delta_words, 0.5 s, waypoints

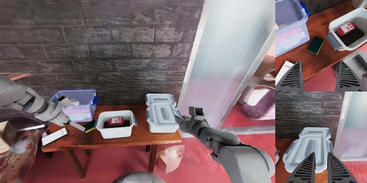R 260 490 482, -2 51 86, 100 0 2, 40. L -374 545 460, 18 91 37, 90 0 -43, 119. Base. Camera 703, 1 54 84, 100 -1 0

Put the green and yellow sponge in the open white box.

R down 1 tipaway 0 open 1 L left 1 down 1 tipaway 0 B525497499
